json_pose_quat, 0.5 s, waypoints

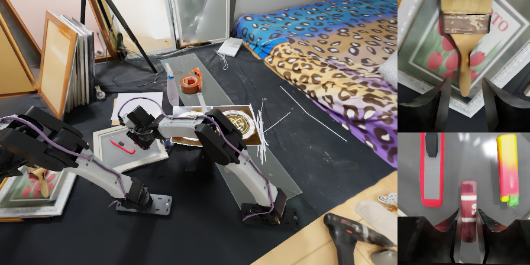R 249 308 30, 25 63 -74, 93 -37 0, 19. L 45 648 124, 31 27 -91, 69 -73 2, 42. Camera -194 10 722, 61 6 -79, 10 -100 0
{"right": {"position": [0.249, 0.308, 0.030], "rotation": [0.203, -0.772, -0.523, -0.300], "gripper": 0.019}, "left": {"position": [0.045, 0.648, 0.124], "rotation": [0.070, -0.907, -0.364, -0.198], "gripper": 0.042}}

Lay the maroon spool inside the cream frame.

{"right": {"position": [0.251, 0.310, 0.032], "rotation": [0.207, -0.770, -0.520, -0.306], "gripper": 0.000}, "left": {"position": [0.048, 0.647, 0.125], "rotation": [0.072, -0.907, -0.363, -0.201], "gripper": 0.046}}
